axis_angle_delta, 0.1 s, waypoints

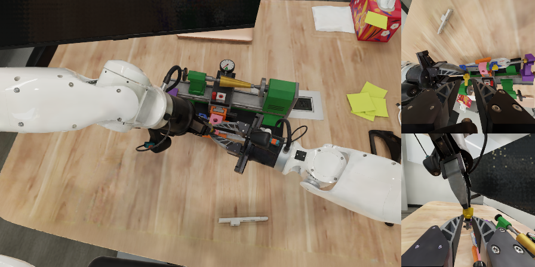R 401 -9 212, 29 95 -9, 94 -26 21, 16. L 402 17 243, 31 -51 -80, 52 80 -31, 24. Camera 81 -15 802, 47 6 -88, 13 -99 0

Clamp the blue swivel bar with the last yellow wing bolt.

right position: 0.0 0.0 0.0; rotation: -0.53 0.06 0.84 0.9; gripper: 0.1
left position: 0.2 -0.4 -0.5; rotation: -1.00 0.10 -0.02 0.2; gripper: 2.3
